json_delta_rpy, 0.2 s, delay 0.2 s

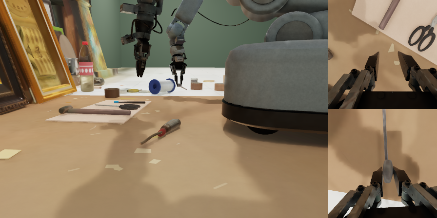R 325 -396 74, -14 26 -96, 88 47 0, 19. L 358 60 156, 8 8 -99, 64 -76 -1, 34. Camera -32 979 215, 30 -93 -19, -95 -31 0

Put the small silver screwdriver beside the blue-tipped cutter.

{"right": {"grip": 0.00}, "left": {"position": {"x": 0.1, "y": -0.2, "z": 0.0}, "rotation": {"roll": -0.1, "pitch": 0.1, "yaw": 0.0}}}
